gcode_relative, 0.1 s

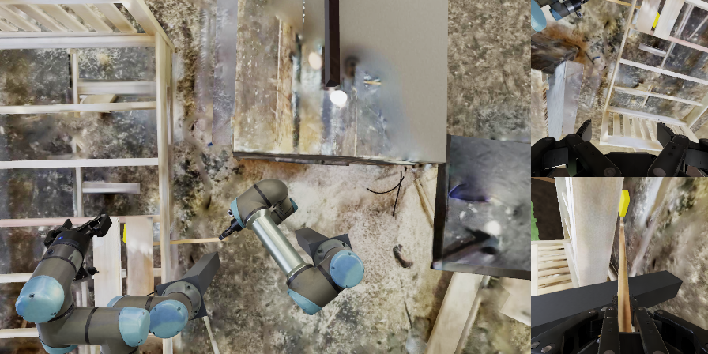R 155 159 -552, -38 78 -49, 14 -48 -87, 18. L 372 374 441, 52 1 -86, -2 100 1, 88. Camera 293 -75 1390, 6 -4 -100, -26 -97 2

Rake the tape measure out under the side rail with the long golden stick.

T1 G91 G1 X0.3 Y0.6 Z-3.3 A0.3 B-0.3 C0.2 S0.1
